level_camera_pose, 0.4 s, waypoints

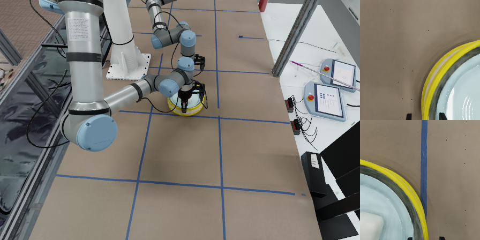R 25 926 726, 0 100 0, -7 0 -100, 37. L 41 928 938, 0 100 1, -7 1 -100, 37. Camera 996, 0 82 57, 100 0 0
R506732432500600500493500400037 L510732484500600501493501400037

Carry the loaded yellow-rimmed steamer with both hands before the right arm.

R506728431500600500493500400039 L510729484500600501493501400039
